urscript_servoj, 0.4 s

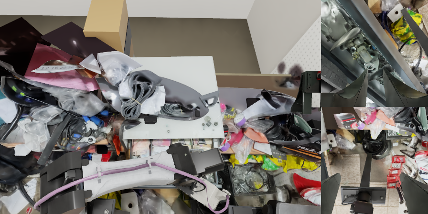R joints -10 85 111 -87 -6 -11, 273 -347 1467, 49 2 -87, 4 -100 -1, 87. L joints -72 103 77 -55 6 50, 114 -15 1235, -5 -19 -98, -85 53 -6, 21. Camera -8 46 1953, 47 2 -88, 5 -100 1
servoj([-0.1776, 1.4792, 1.9309, -1.5247, -0.1089, -0.1867]) # right
rq_move(0) # right
servoj([-1.2599, 1.7968, 1.3510, -0.9594, 0.1118, 0.8703]) # left
rq_move(193) # left

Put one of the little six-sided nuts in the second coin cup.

servoj([-1.2600, 1.7763, 1.5498, -1.1782, 0.1032, 0.8922]) # left
rq_move(195) # left
